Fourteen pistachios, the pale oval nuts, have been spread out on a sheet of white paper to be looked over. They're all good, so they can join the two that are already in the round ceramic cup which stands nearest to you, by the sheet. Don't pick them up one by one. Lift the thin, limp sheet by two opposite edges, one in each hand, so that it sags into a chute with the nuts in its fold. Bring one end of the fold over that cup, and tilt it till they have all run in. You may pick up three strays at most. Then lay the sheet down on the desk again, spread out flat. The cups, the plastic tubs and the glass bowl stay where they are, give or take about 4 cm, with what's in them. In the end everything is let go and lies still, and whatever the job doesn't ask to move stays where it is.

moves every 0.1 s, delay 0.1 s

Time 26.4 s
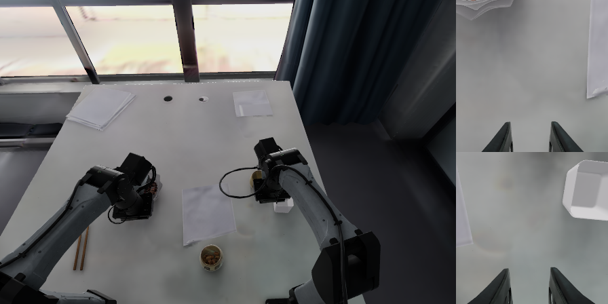C551 R531676341498599514600501508028 L434676327499599514600500508027

hold
hold
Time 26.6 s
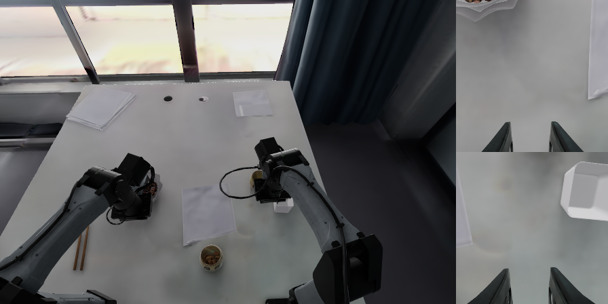C551 R531676341499599515600500508028 L433676327499599516600500508027

hold
hold
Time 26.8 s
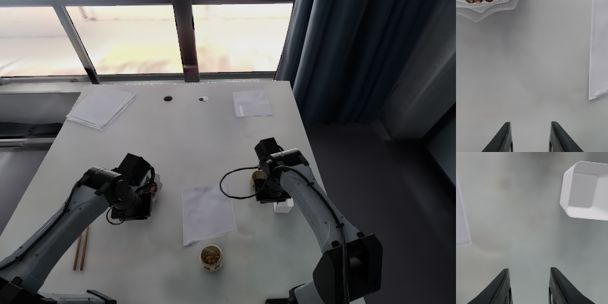C551 R531676341499599515600500508028 L433676327498599516600500508027

hold
hold
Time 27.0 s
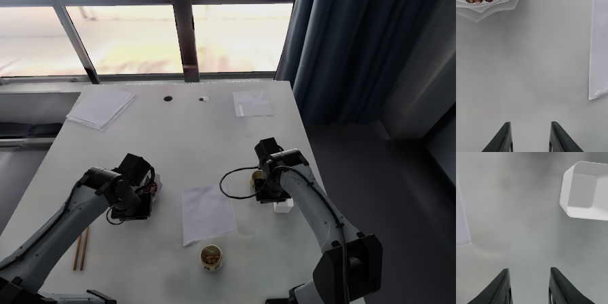C551 R531676341499599515600500508028 L433676327498599516600500508027

hold
hold
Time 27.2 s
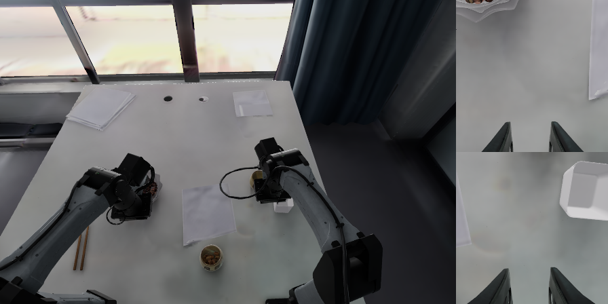C551 R531676341499599515600500508028 L433676327498599516600500508027

hold
hold
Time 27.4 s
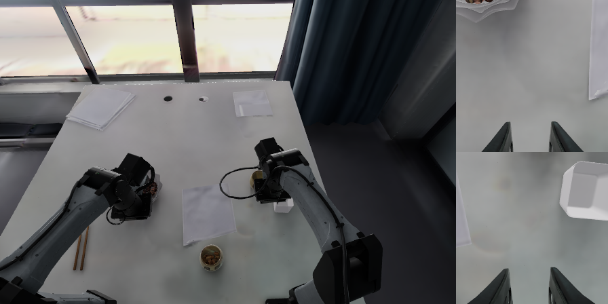C551 R531676341499599515600500508028 L433676327498599516600500508027

hold
hold
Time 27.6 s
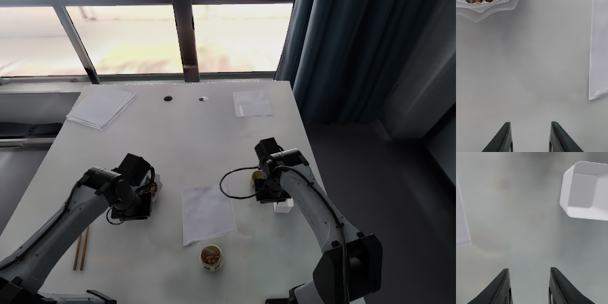C551 R531676341499599515600500508028 L433676327498599516600500508027

hold
hold
